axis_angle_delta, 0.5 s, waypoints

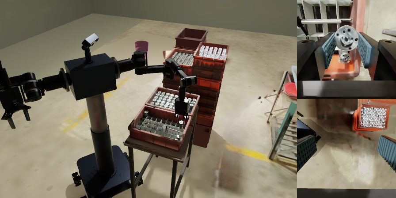R 354 -490 478, 32 2 -95, 61 -77 19, 84. L 506 497 193, 3 6 -100, 79 61 5, 32. Base. Head 45 42. Camera 1499 -346 1279, -72 41 -56, 49 87 0

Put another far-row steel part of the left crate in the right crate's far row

right position: 0.0 0.0 0.0
left position: 0.1 -0.3 -4.3; rotation: -0.40 0.89 -0.24 0.2; gripper: 0.0
base: 0.0 0.0 0.0
